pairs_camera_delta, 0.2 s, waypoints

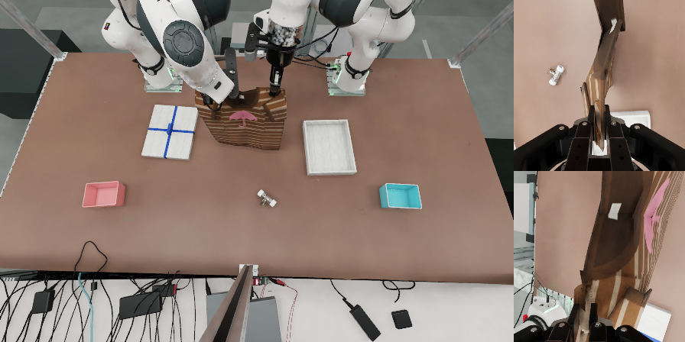R -158 -275 725, -8 -15 98, 9 98 16, 14. L 52 -260 711, -8 45 89, 10 -88 46, 13. Camera 1034, 0 -31 -95

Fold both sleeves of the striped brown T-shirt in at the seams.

R: position x=-7 y=+40 z=-7 rotation rx=-7.5 ry=-1.5 rz=-1.7 grip=-14 | L: position x=+17 y=+43 z=-10 rotation rx=-11.5 ry=+0.1 rz=+2.8 grip=-13
